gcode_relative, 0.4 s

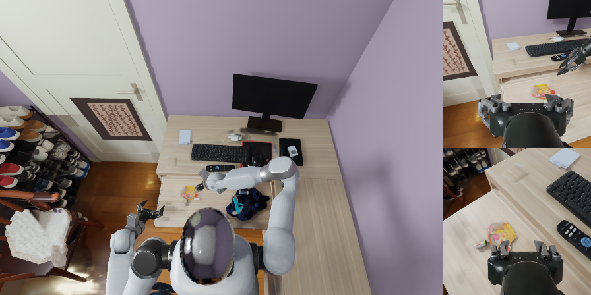R 459 125 108, 34 38 -86, 75 -67 0, 61. L 305 346 202, 80 -20 -57, -25 -97 -2, 102. Camera -100 -45 1422, 53 3 -85, 2 -100 -2

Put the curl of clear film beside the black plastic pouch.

T1 G91 G1 X-16.0 Y39.1 Z-14.7 A0.8 B-0.7 C5.0 S61.9
T2 G91 G1 X0.0 Y0.0 Z0.0 A0.0 B0.0 C0.0 S101.8
